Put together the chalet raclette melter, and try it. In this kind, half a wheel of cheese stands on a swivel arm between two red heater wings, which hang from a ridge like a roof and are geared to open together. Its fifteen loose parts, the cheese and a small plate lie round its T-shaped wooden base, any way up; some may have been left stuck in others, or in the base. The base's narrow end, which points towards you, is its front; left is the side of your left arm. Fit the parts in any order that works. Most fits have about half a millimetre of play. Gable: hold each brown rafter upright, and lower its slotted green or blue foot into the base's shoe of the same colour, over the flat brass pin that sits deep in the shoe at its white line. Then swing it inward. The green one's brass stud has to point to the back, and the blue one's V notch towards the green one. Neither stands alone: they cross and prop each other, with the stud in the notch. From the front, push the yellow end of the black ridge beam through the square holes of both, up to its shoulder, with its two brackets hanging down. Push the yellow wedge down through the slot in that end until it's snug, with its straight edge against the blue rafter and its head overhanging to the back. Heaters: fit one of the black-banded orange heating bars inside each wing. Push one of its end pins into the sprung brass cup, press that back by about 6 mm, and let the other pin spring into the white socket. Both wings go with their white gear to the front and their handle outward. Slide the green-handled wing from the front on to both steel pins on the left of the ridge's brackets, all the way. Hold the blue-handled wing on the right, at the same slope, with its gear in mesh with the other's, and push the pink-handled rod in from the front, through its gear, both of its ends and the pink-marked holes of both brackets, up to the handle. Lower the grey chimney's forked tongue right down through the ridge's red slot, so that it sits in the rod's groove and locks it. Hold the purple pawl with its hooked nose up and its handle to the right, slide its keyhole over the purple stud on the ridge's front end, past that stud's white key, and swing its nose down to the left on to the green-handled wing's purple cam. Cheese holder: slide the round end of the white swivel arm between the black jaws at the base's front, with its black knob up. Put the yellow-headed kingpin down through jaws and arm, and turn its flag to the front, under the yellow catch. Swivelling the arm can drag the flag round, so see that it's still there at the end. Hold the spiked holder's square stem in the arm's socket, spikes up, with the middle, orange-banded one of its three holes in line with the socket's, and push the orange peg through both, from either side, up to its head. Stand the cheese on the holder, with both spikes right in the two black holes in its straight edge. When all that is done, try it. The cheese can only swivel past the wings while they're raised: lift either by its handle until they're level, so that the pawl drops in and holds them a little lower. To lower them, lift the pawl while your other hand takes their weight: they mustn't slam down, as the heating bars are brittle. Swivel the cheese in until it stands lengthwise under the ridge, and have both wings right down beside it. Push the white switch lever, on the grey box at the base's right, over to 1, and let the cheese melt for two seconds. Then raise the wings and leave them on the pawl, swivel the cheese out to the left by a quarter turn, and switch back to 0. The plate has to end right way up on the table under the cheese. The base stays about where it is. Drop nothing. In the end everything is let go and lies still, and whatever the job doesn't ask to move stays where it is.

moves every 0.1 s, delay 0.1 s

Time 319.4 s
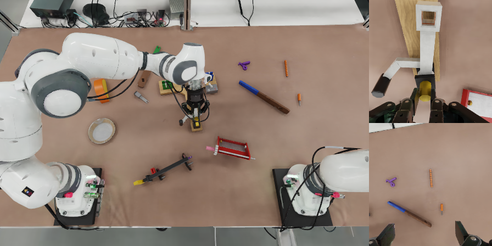C570 R637611406505600505599495486085e631567286 L507715336506587451599500511019e412599315

L500500500500501500522
L500500500500501500522
L500500500500501500522
L500500500500501500513
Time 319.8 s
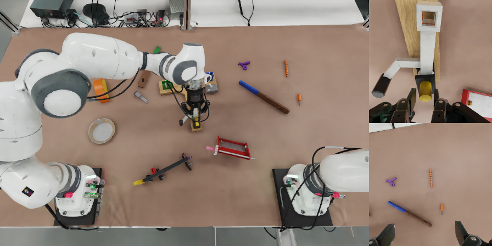C570 R637611406505600505599495486085e631567286 L507715336506587451599500511033e412599315

hold
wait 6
L500494503
L500488506
L499480511
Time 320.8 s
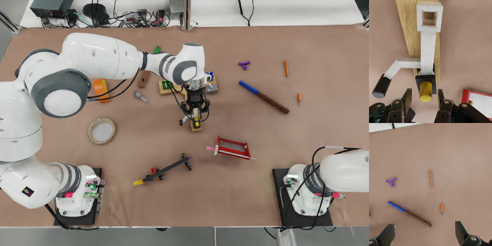C570 R637611406505600505599495486085e631567286 L507715336506587451599499511041e411599315

L498473515
L496468519
L495467521
L495477516
